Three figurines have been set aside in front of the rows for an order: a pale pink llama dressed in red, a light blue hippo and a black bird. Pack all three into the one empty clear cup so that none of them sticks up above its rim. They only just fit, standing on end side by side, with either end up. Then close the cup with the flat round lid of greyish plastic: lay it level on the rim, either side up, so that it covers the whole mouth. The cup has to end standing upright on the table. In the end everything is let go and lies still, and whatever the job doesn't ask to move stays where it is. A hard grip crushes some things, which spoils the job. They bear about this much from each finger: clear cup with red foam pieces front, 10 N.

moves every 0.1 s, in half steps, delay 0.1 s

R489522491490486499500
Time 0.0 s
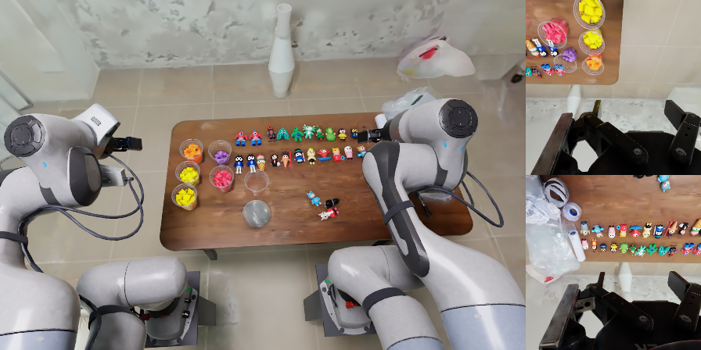C562 R580676377499587549400503493087e575635225 L400674367499587550400502494088e424634218

R480544483481472497500
R465574470467452495490
R454592465458438493490
R446602461454430489484
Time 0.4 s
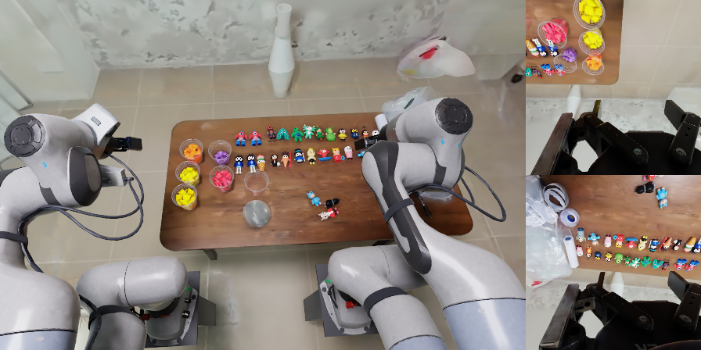C562 R578683373496592540402505479083e578633227 L400674367499587550400502494088e424634218

R446606461452426485493
R452608461453424478487
R455606460456424472493
R458606460460426467488
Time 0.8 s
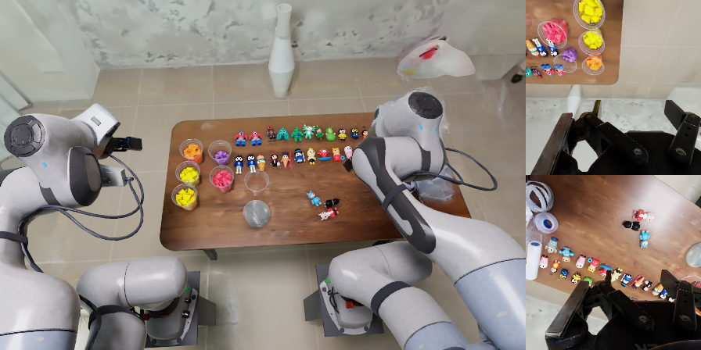C562 R569700366493599515417503444068e586626237 L400674367499587550400502494088e424634218

R459606459461426463494
R459604459465426458490
R462602459467426453495
R462600461473428449493
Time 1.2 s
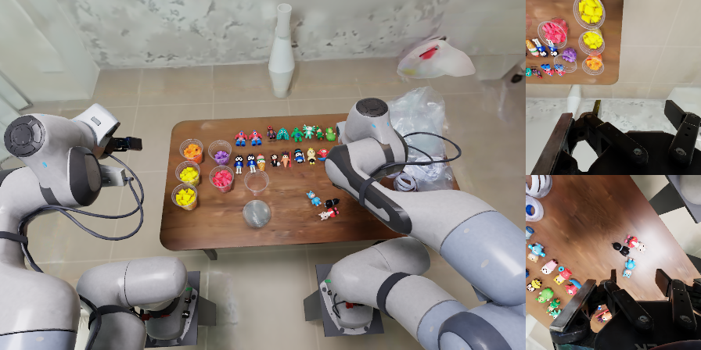C562 R562716360510599496444502417057e588618251 L400674367499587550400502494088e424634218

R462600464475430446500
R461602469481430443500
R460602470484430443500
R458604472491434441500
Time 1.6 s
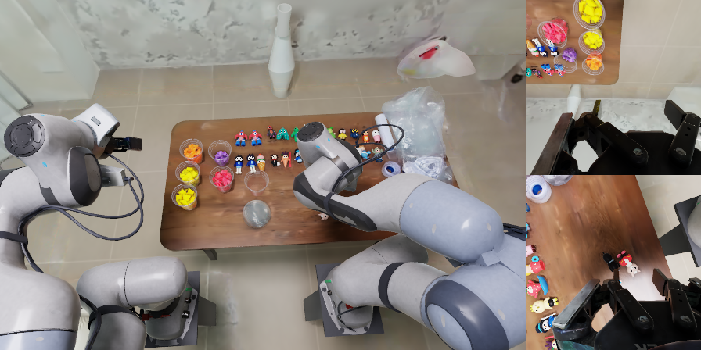C562 R557731353539592493479502402052e581611266 L400674367499587550400502494088e424634218

R457604470496436438500
R456602472503440439500
R454602470506440441500
R455590479507450450500
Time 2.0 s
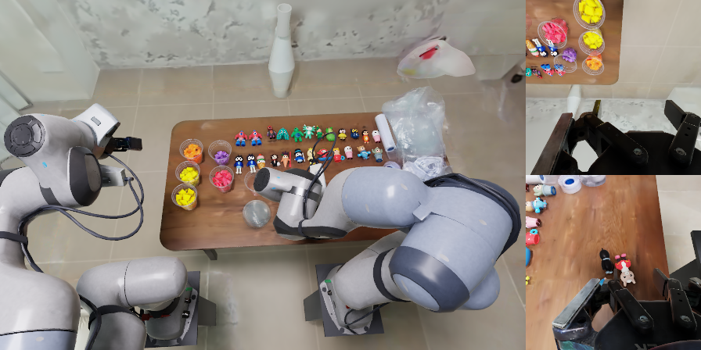C562 R552746347566574511514502401052e566608284 L400674367499587550400502494088e424634218

R459576483509458457500
R471548496507476471500
R480524504505488483500
R489504512505496491500
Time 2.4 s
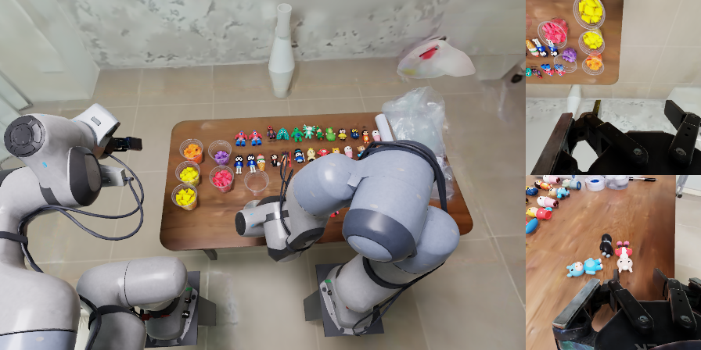C562 R547758343575560527535499406052e550612301 L400674367499587550400502494088e424634218

R495488517507498495500
R500484516508498497500
R502486513508498497500
R501488508507498498500
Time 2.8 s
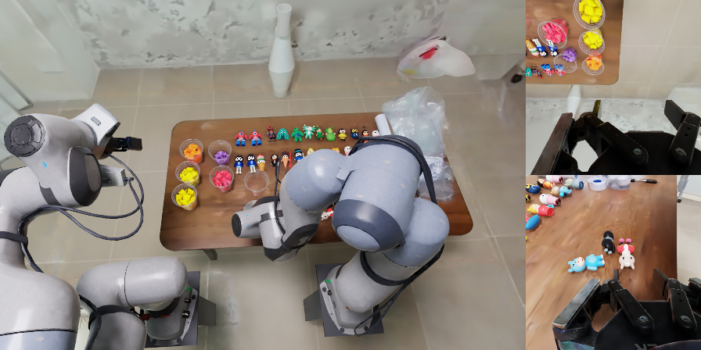C562 R546759344577558528535498406052e547613305 L400674367499587550400502494088e424634218

R500492503
R499494502
R500496500
R502496501
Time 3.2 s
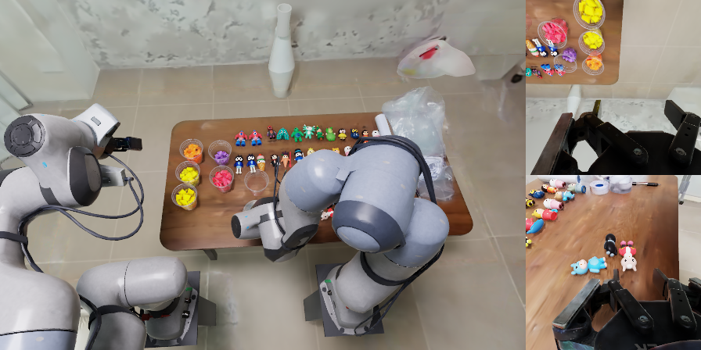C562 R546758344577557529536500407052e547613305 L400674367499587550400502494088e424634218

R503496503
R503498503
hold
hold
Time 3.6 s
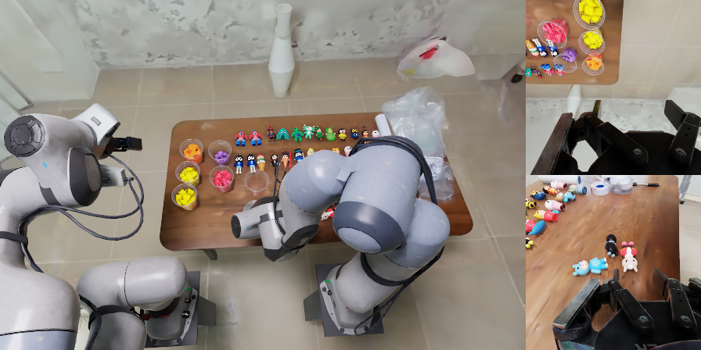C562 R546757345577557530536500407052e547613305 L400675367499587550400502494088e424634218

hold
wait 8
R514512505
R530522511
R549538517499502502494
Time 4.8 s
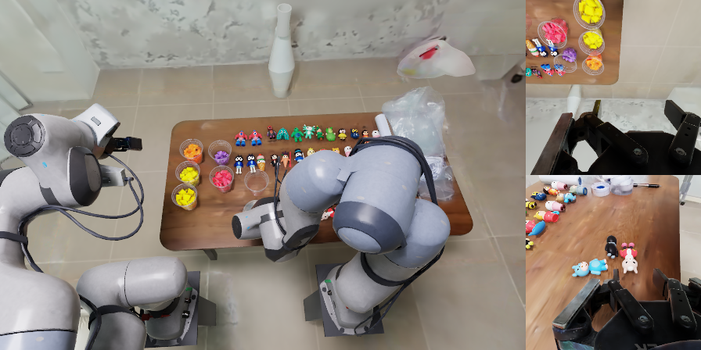C562 R547758345577556531537500407052e548613305 L400675367499587550400502494088e424634218

R564550519497504503494
R562554517499506504494
R556556512497508503500
R543552506499508502500
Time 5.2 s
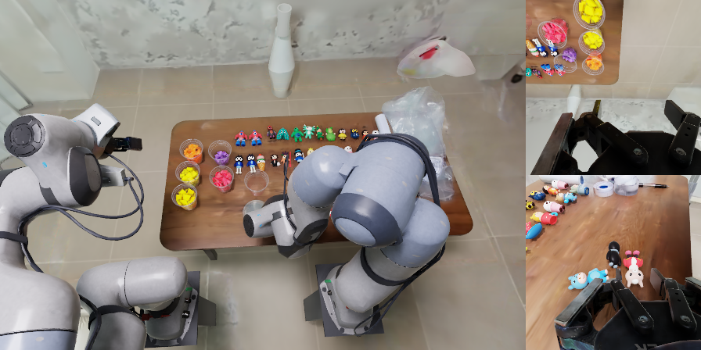C562 R556761349576557532539500408046e548613307 L400675367499587550400502494088e424634218

R531548504499508502500
R520542499499506502500
R511538496499506502500
R504534495499506502500
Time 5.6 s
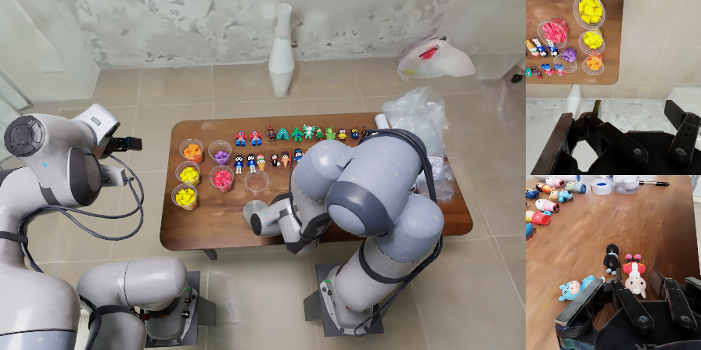C562 R560765350576556532539500408046e548615311 L400675367499587550400502494088e424634218

R503532497500506503500
R501532498500508503500
R501532498500508503500
R501530498499508502500
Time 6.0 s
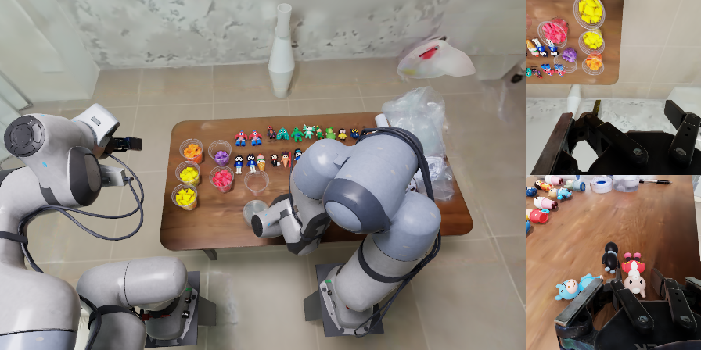C562 R561766350576557532539500408046e547616312 L400675367499587550400502494088e424634218

R500528500499508502500
R500526500500508503500
R499526502500508503500
R499524502500506503500
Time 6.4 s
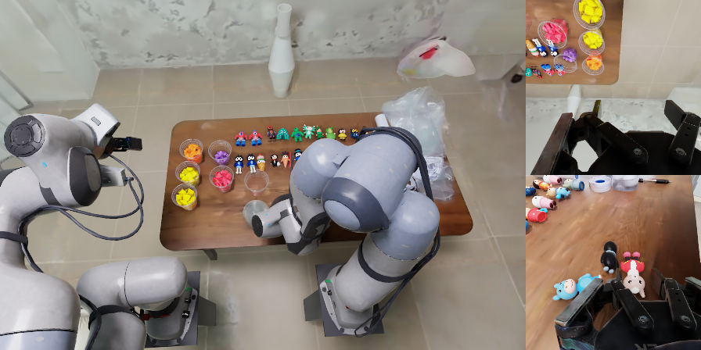C562 R561767350576557532538500408046e547616313 L400675367499587550400502494088e424634218

R500522500
R498518499497504500460
R498512499498502499460
R497504497500500500460
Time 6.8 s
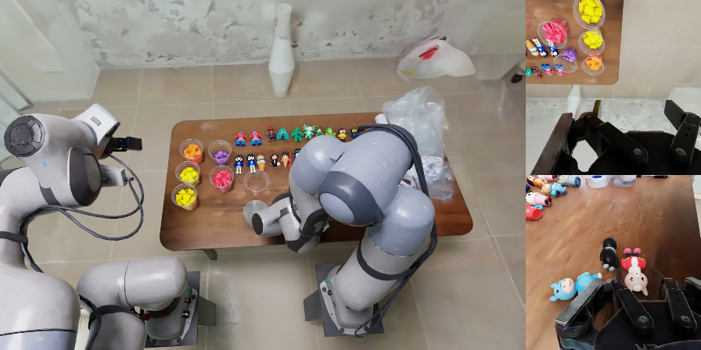C562 R561769350577557530536500407038e546617316 L400675367499587550400502494088e424634218

R500500500500500500470
R500500500500500500470
R500498500500500500470
hold
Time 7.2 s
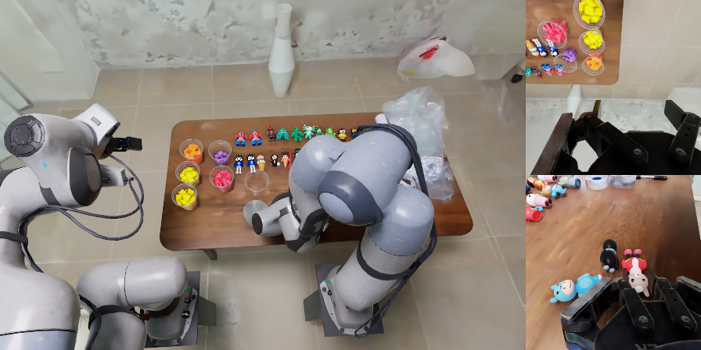C562 R562769350577557530536500407030e546617316 L400675367499587550400502494088e424634218

R498496499
R496496499
R496496499
R494496498
R494498498
R494500498
R494500498
R494500498
R494500498
R494500498
R494500498
R494500498
R494500498
R494500498
R494500498
R494500498
R494500498
R494500498
R494500498
R494500498
R487474499499500504490
R482446503498500509490
R465406509494502516490
R454366513490504523490
R425350528488512540490
R406350537488518556490
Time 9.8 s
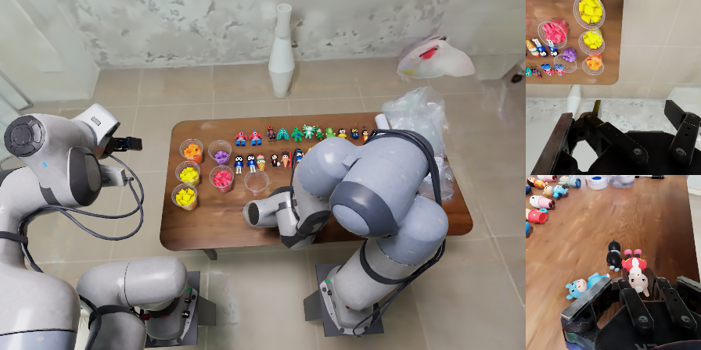C562 R556761352574563524532498405030e552613307 L400675367499587550400502494088e424634218

R388366543489526567490
R381386545486530573490
R373412545489532576490
R366430547489534576490
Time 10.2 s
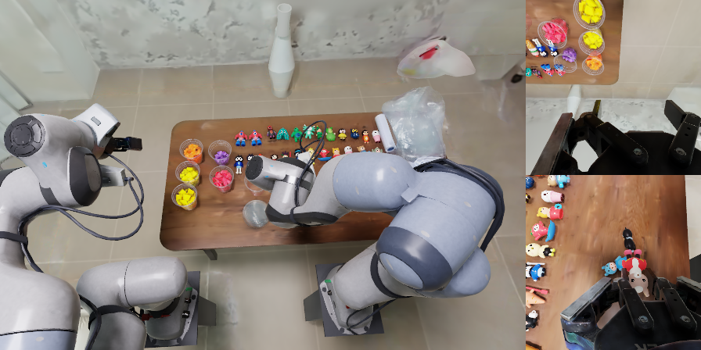C562 R539743360552585510516502401030e566608288 L400675367499587550400502494088e424634218

R360448547492534576490
R356456546495532575490
R350468547502532576490
R346480545505532576490
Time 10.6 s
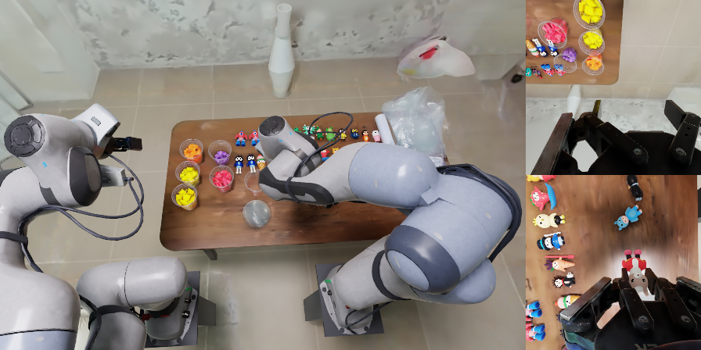C562 R519735369516599502493503400030e569607287 L400675367499587550400502494088e424634218

R343492543508530573490
R343502543510528570490
R369506531512522556490
R396508521513516543490
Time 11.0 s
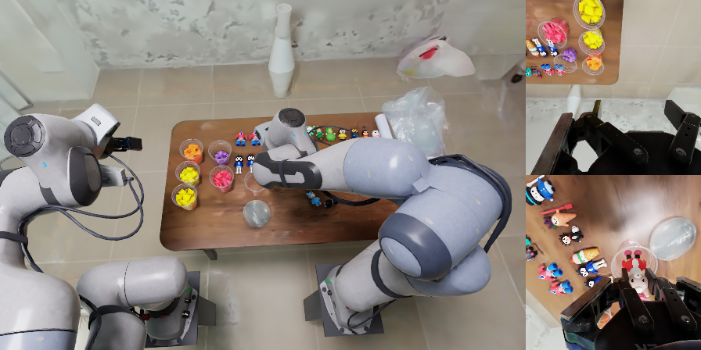C562 R496734379478597509472502404030e567608292 L400675367499587550400502494088e424634218

R434502506507506525490
R460494497504500514490
R475484492502496510490
R478478491502494510490
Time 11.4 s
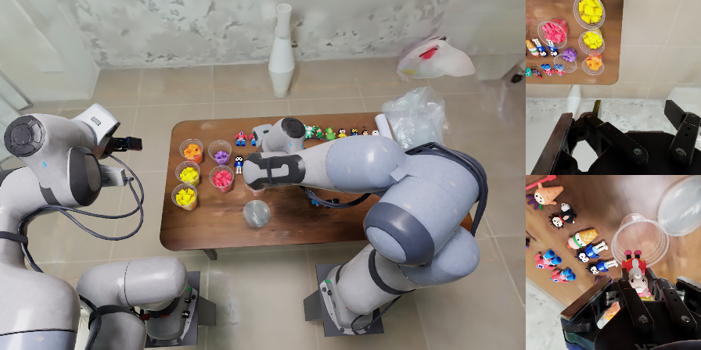C562 R489737382468594514465502406030e562609297 L400675367499587550400502494088e424634218

R478478489502494507490
R477478487502494507490
R481480486500494506490
R488484489500496506490
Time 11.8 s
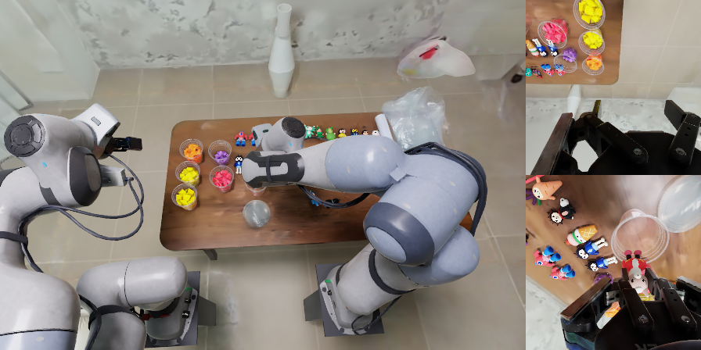C562 R487736382466593514466502406030e562609297 L400675367499587550400502494088e424634218

R498488493
R504492495
R505498494
R507502492
